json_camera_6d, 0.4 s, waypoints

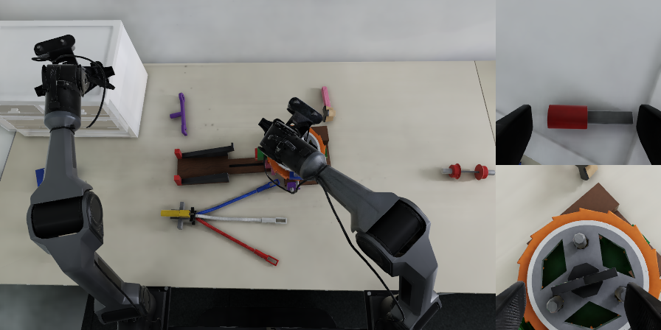R 113 -57 916, 25 -6 97, 78 61 -17, 71. L -396 -201 880, -29 -22 93, 92 -34 21, 75. Camera 989, -4 -37 -93
{"right": {"position": [0.113, -0.057, 0.916], "rotation": [0.576, -0.794, -0.196, 0.779, 0.605, -0.165], "gripper": 0.071}, "left": {"position": [-0.396, -0.201, 0.880], "rotation": [-0.275, -0.913, -0.301, 0.916, -0.344, 0.205], "gripper": 0.075}}

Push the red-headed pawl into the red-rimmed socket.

{"right": {"position": [0.113, -0.057, 0.916], "rotation": [0.575, -0.794, -0.197, 0.779, 0.605, -0.165], "gripper": 0.072}, "left": {"position": [-0.396, -0.202, 0.894], "rotation": [-0.252, -0.912, -0.325, 0.920, -0.329, 0.211], "gripper": 0.074}}
